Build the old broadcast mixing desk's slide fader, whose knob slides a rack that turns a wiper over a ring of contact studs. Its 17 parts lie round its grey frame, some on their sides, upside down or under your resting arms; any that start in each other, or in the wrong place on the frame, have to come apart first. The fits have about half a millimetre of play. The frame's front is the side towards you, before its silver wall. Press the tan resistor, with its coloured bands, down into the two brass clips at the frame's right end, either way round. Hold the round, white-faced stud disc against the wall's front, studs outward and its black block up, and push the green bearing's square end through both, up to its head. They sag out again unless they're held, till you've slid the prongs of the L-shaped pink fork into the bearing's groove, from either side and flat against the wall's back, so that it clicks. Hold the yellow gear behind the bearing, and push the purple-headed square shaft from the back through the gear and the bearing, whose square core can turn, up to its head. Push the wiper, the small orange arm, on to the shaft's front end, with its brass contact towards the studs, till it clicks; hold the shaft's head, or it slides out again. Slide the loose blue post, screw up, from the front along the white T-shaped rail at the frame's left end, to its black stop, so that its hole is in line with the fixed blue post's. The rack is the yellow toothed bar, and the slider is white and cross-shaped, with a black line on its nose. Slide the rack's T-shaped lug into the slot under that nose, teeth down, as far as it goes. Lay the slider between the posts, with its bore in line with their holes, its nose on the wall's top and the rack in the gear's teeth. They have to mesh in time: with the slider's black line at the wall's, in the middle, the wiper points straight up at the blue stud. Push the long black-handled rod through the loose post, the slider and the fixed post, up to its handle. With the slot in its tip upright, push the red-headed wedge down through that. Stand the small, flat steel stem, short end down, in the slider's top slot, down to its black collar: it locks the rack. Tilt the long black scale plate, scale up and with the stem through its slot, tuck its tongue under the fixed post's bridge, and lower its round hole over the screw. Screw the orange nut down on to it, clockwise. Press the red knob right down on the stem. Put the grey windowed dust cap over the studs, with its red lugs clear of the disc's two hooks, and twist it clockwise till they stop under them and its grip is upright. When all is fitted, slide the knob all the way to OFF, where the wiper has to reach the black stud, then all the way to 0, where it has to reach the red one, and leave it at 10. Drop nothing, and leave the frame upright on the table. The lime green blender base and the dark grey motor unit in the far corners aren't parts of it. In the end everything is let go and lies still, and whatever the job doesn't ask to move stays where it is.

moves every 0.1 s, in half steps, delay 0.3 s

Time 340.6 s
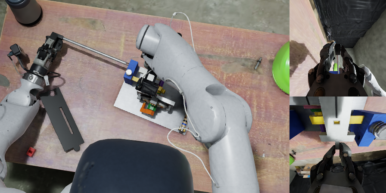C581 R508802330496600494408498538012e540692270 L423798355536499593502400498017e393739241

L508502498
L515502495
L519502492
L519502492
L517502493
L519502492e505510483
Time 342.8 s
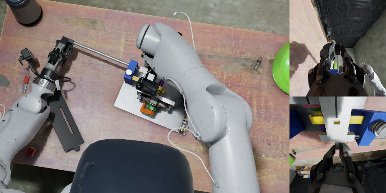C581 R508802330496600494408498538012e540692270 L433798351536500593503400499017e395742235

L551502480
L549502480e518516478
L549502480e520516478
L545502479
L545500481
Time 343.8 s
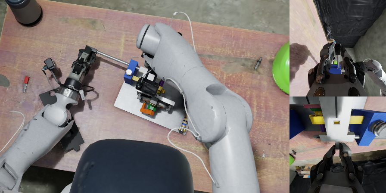C581 R508802330496600494408498538012e540692270 L455798342536499593503400498017e400747229

L549502480e525514483
L549502480e527514480
L528502486
L522500489
L523500491
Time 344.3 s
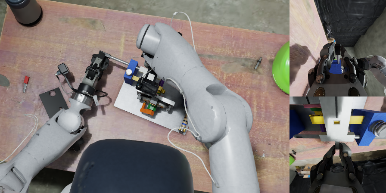C581 R508802330496600494408498538012e540692270 L466798338536499593502400498017e405749227

L527500491
L519500492
L517500493
L517502493
L515502493
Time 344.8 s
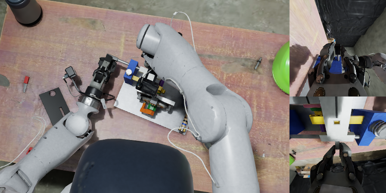C581 R508802330496600494408498538012e540692270 L470798336536500593502400499017e407750225

L515500493
L515500493
L515502495
L515502495
L511500496
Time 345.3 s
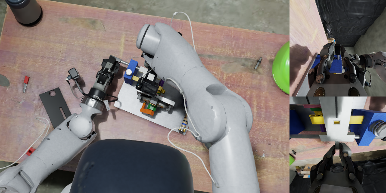C581 R508802330496600494408498538012e540692270 L473798335536500593502400499017e409751225

L505500497
hold
hold
L511500496496500501490
L517502495492500502490
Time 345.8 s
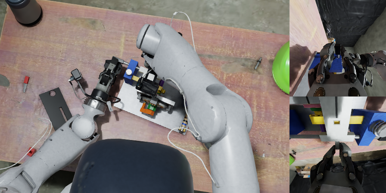C581 R508802330496600494408498538012e540692270 L475798334536500593502400499017e410751224

L517500493492500502490
L513500495
L515500493
L517500493498502500490
L515500495
L513500495
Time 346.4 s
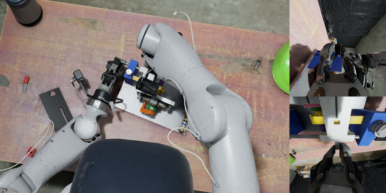C581 R508802330496600494408498538012e540692270 L477798333535504593503400503017e409751223

L515500495
L513500495
L509500496
L507500496
L505500497
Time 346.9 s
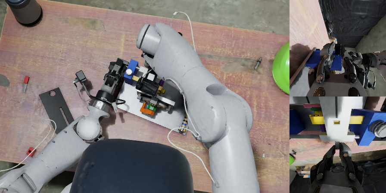C581 R508802330496600494408498538012e540692270 L479798332535505593504400504017e410751223

L506500499
L504500499
L504500499
L504500499
L504500499
L504500499
L504502499
L504502499
L504500499
L504500499
R500500500500500500514 L504502499
R500500500500500500505 L504502499
R500502500 L504500499
hold
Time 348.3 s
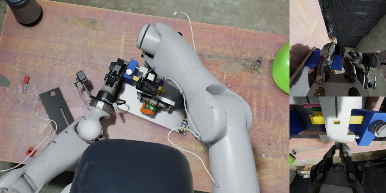C581 R508802330496600494408498538014e540692270 L480798332536505593504400504017e410751223

hold
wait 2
R511500496
R521500492
R526500489
R527500491
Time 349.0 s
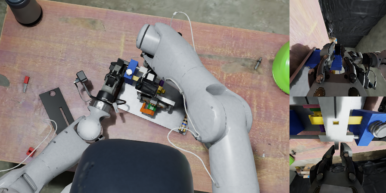C581 R508802330495600494408498538017e541692270 L480798332536505593504400504017e410751223

R527498491 L502502500
R527498491 L498502500
R527500491 L498500500498500500514
R527500491 L500500500498500500508
R527498491 L493500487500500500506
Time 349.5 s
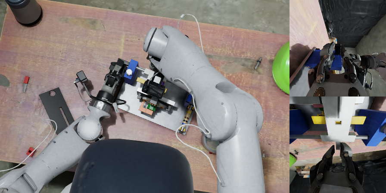C581 R514802328496600494408498538017e546688271 L480798332536505593504400504017e410751223

R525498491 L485500474
R515498495 L481500465
R508498498 L480500461
L481500467
L485500474
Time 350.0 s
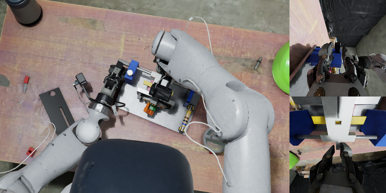C581 R518802326496600494408498538017e550686271 L479798329536505593504400504025e408751221

R502484502 L489500488
R502472502 L490502500
R501478504 L491500504
R501480504 L491500504
R500478500 L491500504
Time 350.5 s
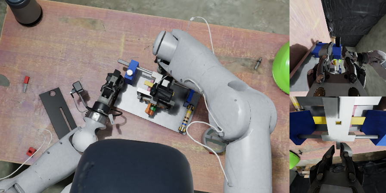C581 R519801325496600494408498538017e551684271 L477798322537506593504400505025e405750217

R501476504 L491500504
R501482504 L491500504
R500486502 L493500504
R500486500 L495500503
R500486502e491482498
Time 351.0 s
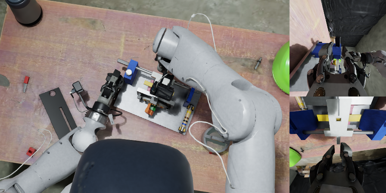C581 R519795325496600494408498538017e551680271 L477798323537505593504400504025e405750217

R500484502e491482498
R503488504
R500494502
hold
hold
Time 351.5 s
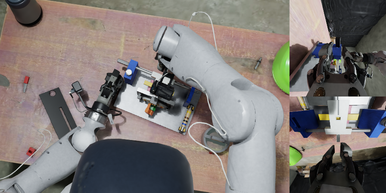C581 R519792325495600494408498539017e551677270 L476798323536505593504400504025e405750217

hold
R521504502502500500506
R541508502505502497506
R566514503509504496500
R572516502509502496500
R567514501505502497500
R564512502507502496500
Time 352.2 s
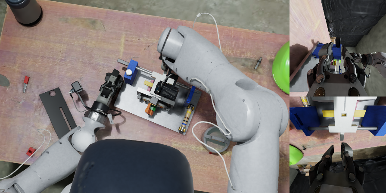C581 R524794326496600497408498539022e554676270 L476798323536505593504400504025e404750217

R570514505509504496500
R576516501509504494500
R551510502505502497500
R549510501505502497500
R562514504507502496500
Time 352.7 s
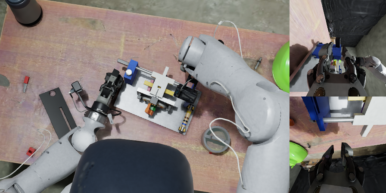C581 R543798327501600506408498540022e563675269 L476798323536505593504400504025e404750217

R576518501509504496500
R549514499505502497500e535510491
R548518495504502497500e533514491
R555522499508502498500
R575526497509504496500
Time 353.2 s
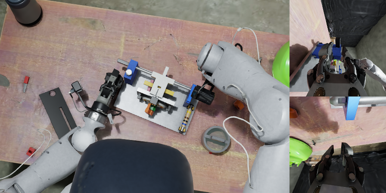C581 R556800328504599512409499541022e570675267 L476798323536505593504400504025e404750217

R548518497
R548518497504502497500
R558522503507502496500
R577530499509504494500
R548520497
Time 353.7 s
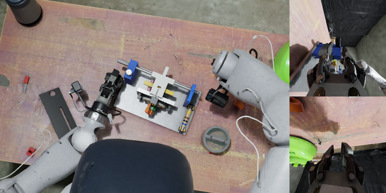C581 R569804328506598518409498542022e577679265 L476798323536505593504400504025e404750217

R548520497504502497500
R560524503507502496500
R573528498507504495500
R548520497505502497500e524522487
R538516499505502497500e522520488
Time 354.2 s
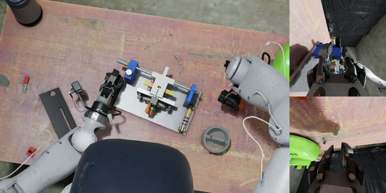C581 R583809329509596525410498543022e582683263 L476798323536505593504400504025e404750217

R535514501
R535514499504502499500
R531512500
R526512497502502498500
R518508498
